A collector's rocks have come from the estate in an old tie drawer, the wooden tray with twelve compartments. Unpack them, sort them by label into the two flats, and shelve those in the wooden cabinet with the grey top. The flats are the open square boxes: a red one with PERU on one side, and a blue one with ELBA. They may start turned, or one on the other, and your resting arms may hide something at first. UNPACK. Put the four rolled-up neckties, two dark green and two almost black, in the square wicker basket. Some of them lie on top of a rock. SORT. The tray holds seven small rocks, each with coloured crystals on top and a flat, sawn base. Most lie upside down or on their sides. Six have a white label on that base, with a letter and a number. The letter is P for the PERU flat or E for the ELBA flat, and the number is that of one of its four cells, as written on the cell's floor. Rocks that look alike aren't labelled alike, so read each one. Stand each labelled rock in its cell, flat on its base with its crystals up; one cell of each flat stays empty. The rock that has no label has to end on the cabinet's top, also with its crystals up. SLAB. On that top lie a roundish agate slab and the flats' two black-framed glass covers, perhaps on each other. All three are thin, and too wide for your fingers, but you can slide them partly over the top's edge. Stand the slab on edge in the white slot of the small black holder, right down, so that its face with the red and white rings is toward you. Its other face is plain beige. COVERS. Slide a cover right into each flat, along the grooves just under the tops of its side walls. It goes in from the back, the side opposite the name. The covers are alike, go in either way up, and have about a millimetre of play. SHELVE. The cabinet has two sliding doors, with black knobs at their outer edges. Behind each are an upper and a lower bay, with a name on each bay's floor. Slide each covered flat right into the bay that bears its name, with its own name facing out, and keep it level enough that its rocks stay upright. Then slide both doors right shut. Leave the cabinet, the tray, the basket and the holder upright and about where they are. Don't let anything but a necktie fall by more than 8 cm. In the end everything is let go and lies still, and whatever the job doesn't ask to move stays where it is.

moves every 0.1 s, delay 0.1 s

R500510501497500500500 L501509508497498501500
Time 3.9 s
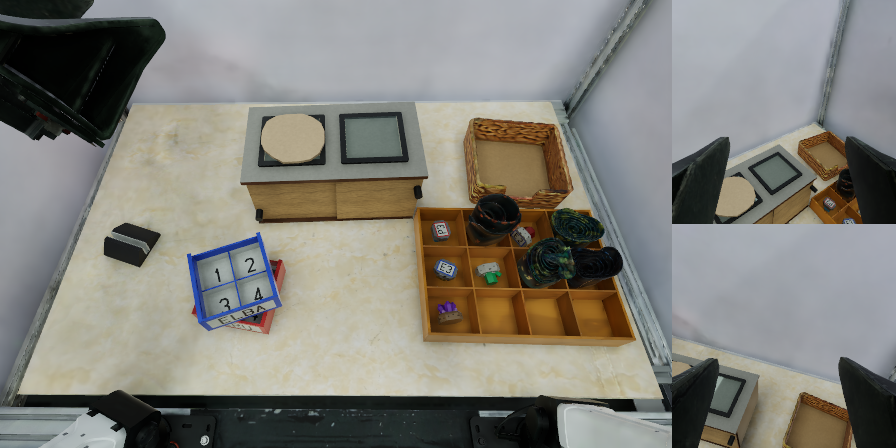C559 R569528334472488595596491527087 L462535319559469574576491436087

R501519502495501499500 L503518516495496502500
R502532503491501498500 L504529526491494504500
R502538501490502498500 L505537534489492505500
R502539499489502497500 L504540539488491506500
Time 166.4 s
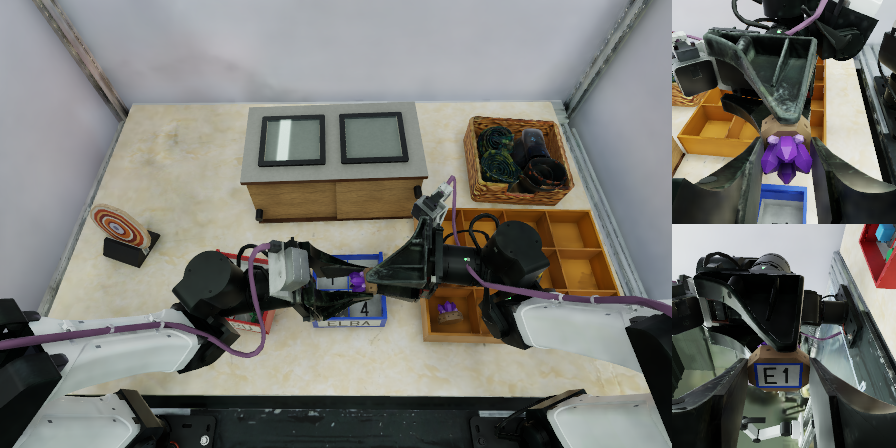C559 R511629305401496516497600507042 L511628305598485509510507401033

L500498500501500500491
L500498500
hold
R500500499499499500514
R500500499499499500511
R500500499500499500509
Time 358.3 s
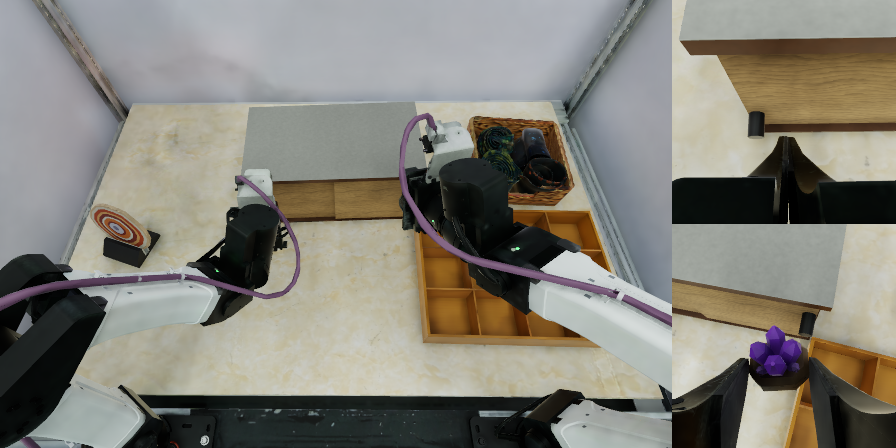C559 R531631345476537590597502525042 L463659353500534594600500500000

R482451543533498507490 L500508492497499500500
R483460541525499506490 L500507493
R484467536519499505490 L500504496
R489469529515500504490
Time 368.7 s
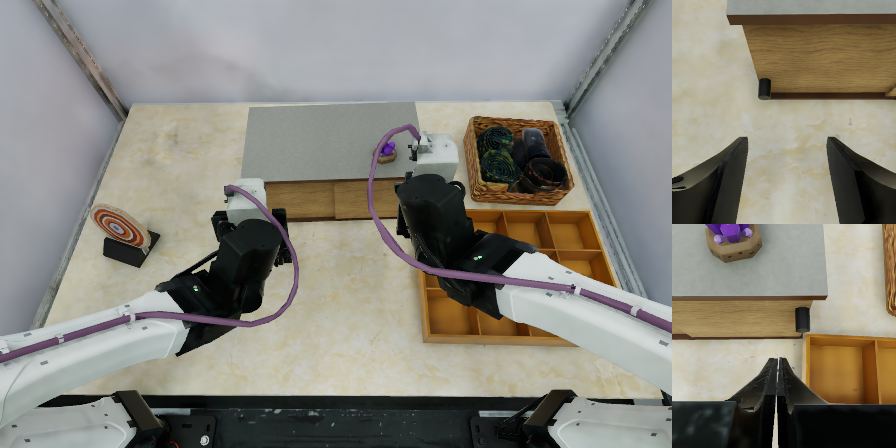C559 R530638343498542591600499503000 L463649339498536593600501502059

R499518511
R500516514
R501518517
R501518520
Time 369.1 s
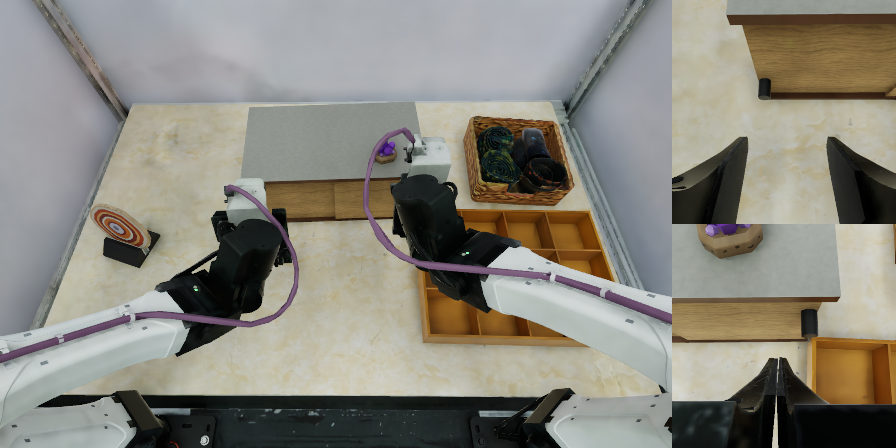C559 R530642346498543590600500502000 L463649339498536593600501502059

R502513522
R501508523
R501501520
R499495519502498501500
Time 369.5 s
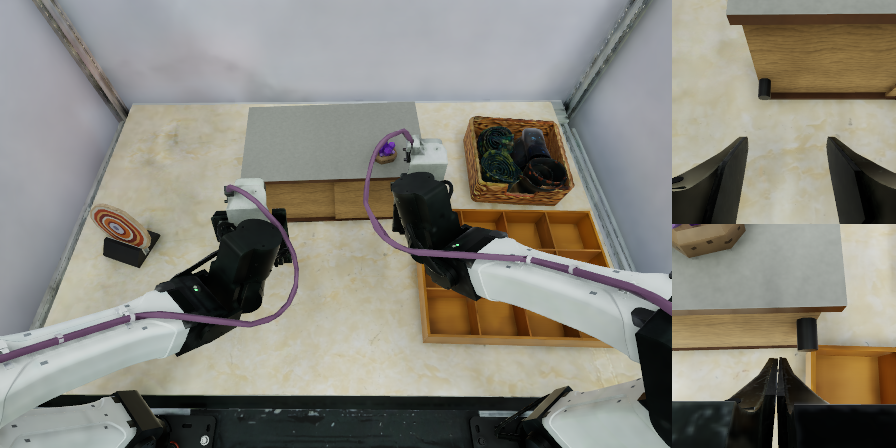C559 R531648351499545589600500501000 L463649339498536593600501502059

R498493514502497501500
R498494510502497500500
R501496507501497500500
R504497506
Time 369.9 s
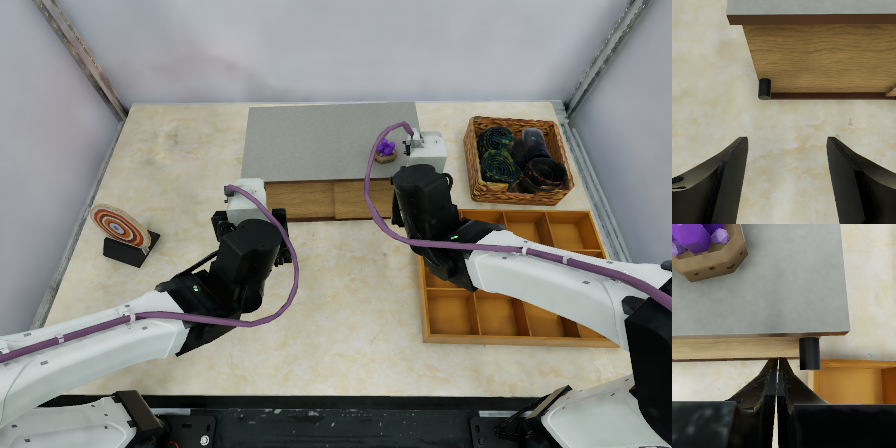C559 R530647353498544590600501502000 L463649339498536593600501502059

R509497506
R513497506
R513497505
R512497503
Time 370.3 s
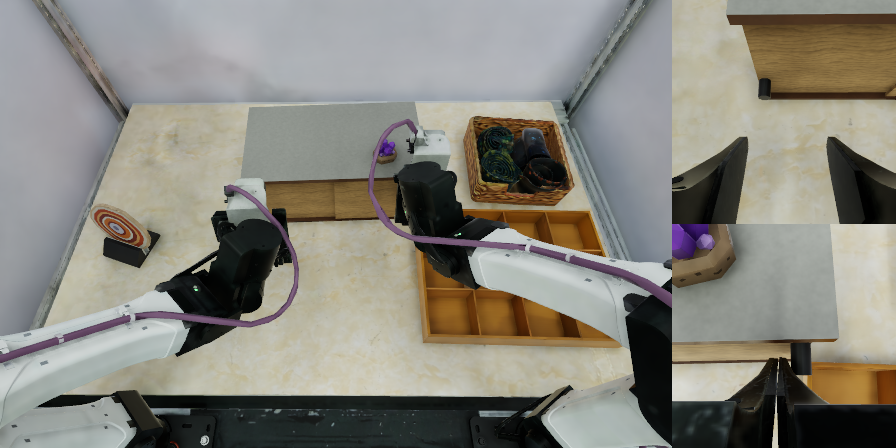C559 R533647354498545589600501502000 L463649339498536593600501502059

R509497501
R509497500
R509497499502499498500
R509497499
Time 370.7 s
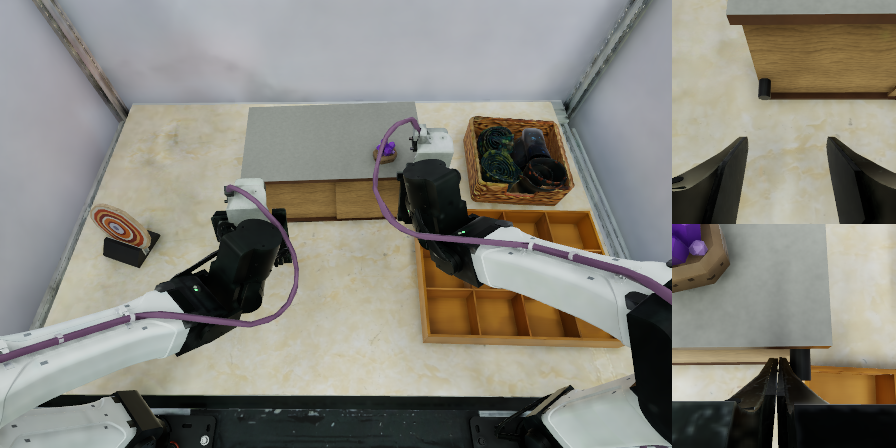C559 R533647355497545589600502503000 L463649339498536593600501502059

R507497496501500498500
R504497493
R499492484500501497540
R494490476499501497540
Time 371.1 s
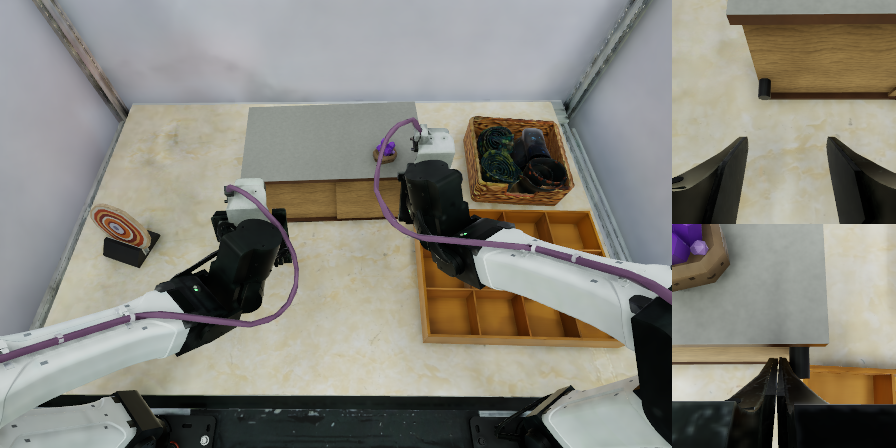C559 R533646354496544590600502504006 L463649339498536593600501502059

R498484465498502495540
R510479461497505494523
R511473459497505496518
R508471457497503497510
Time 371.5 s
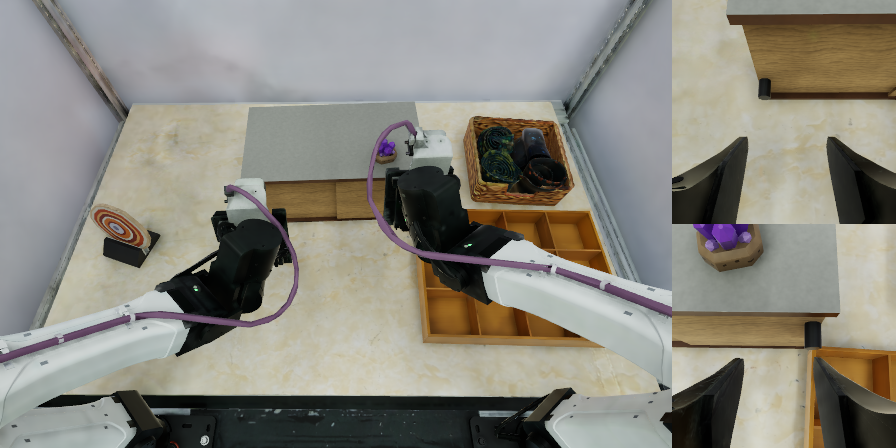C559 R530637345496542591600500505059 L463649339498536593600501502059

R506475466498503499500
R504477475499502500500
R503485487
R503493493
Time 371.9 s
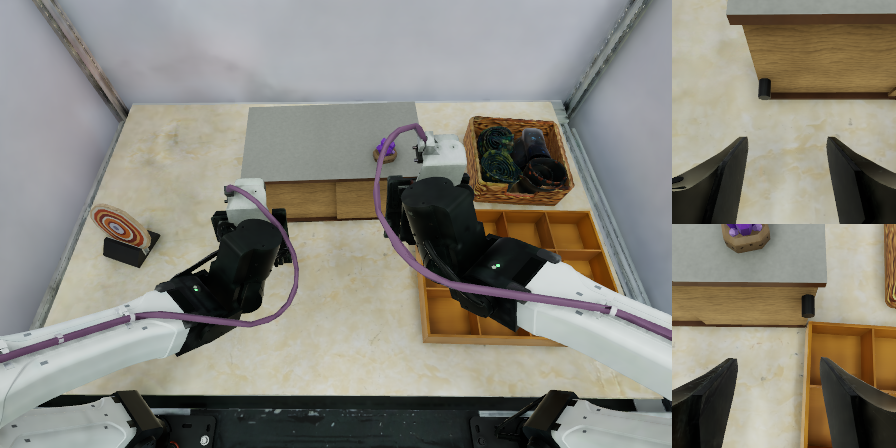C559 R530629336495542591600501505059 L463649339498536593600501502059

R503498497
R502498498
R501497499
R501497499
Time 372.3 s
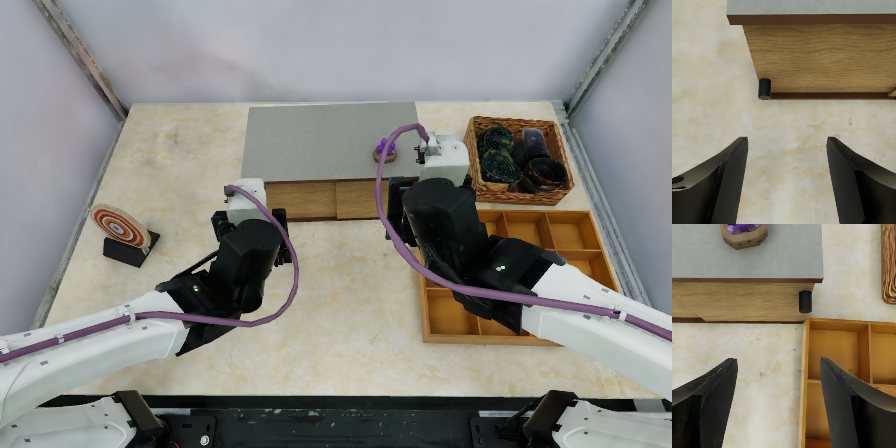C559 R531630335496543590600500504059 L463649339498536593600501502059

R500496499
R500497499
R499498499
hold
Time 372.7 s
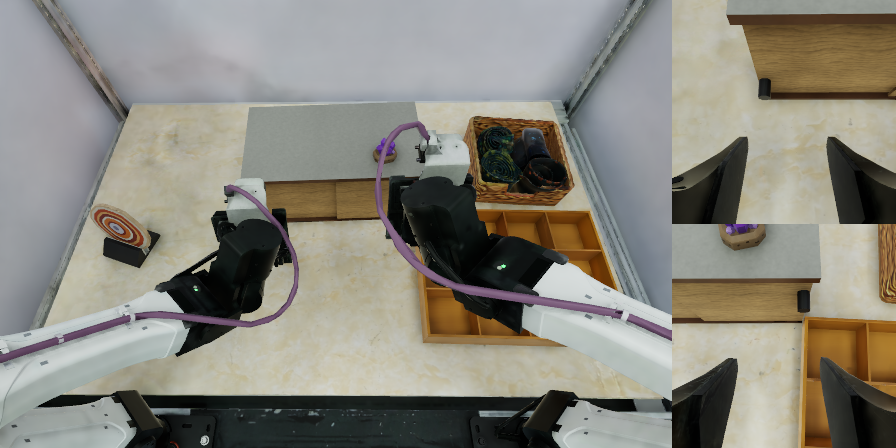C559 R531629335497543590600500503059 L463649339498536593600501502059

hold
hold
hold
hold
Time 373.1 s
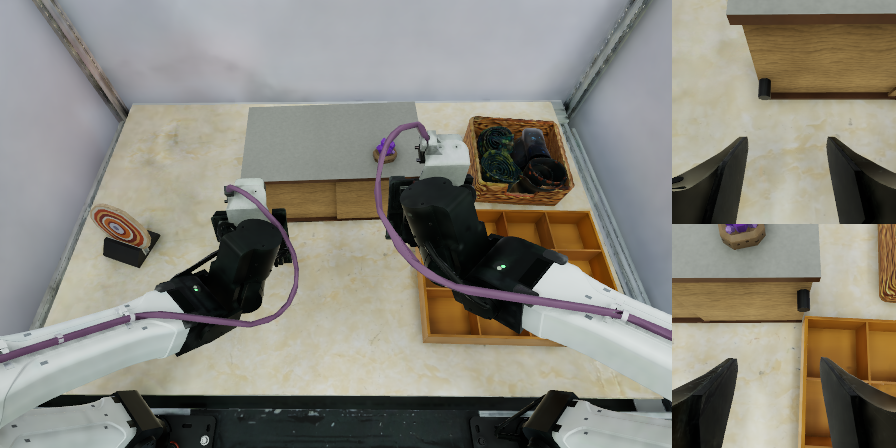C559 R531629335497543590600500503059 L463649339498536593600501502059

hold
hold
hold
hold
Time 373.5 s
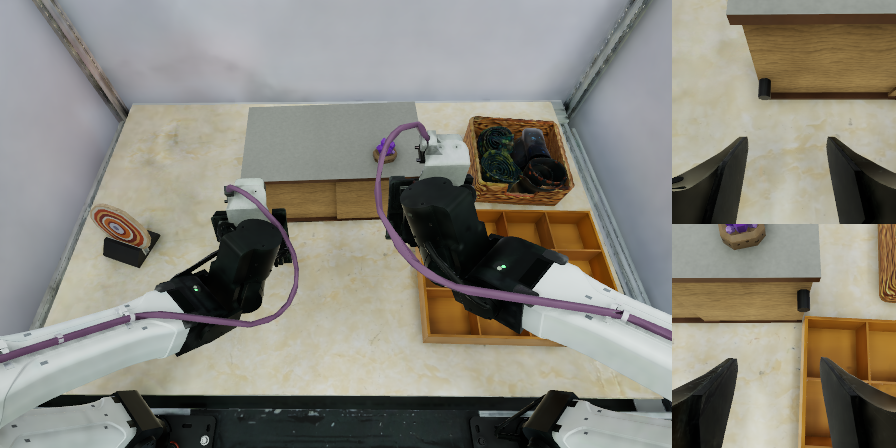C559 R531629335497543590600500503059 L463649339498536593600501502059

hold
hold
hold
hold
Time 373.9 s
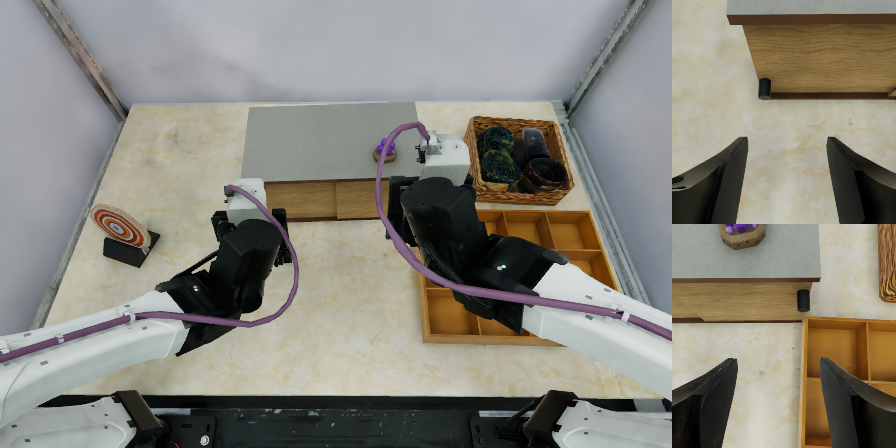C559 R531629335497543590600500503059 L463649339498536593600501502059

done
